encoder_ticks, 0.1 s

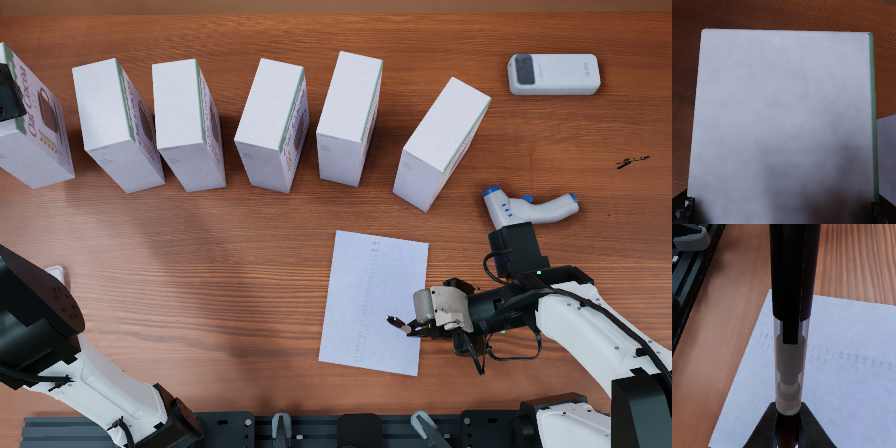R joints 10 80 26 -35 -55 -83, 146 -85 71, -12 81 -58, 99 9 -8, 10. L joints 31 114 108 -51 9 12, 446 496 222, 54 16 -82, 29 -96 1, 61. Camera 33 26 911, 31 0 -95, -1 -100 -1
2163,2956,2348,1648,1423,1107,10,2398,3341,3279,1470,2146,2190,61

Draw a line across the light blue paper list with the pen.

2283,2859,2393,1642,1615,1445,0,2398,3341,3279,1470,2146,2190,20
